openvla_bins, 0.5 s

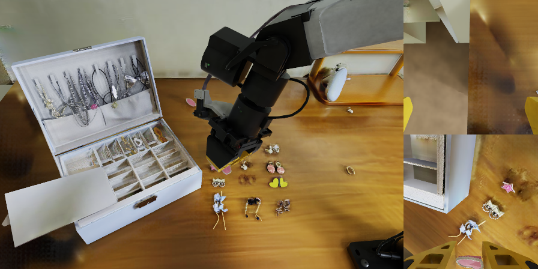R 38 52 478, -34 78 53, 70 -17 69, 20. L -499 -159 332, -7 29 95, 100 -5 9, 94. Camera 453, 4 -70 -71

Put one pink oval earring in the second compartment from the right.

109 118 125 144 59 121 0 128 128 128 128 128 128 255
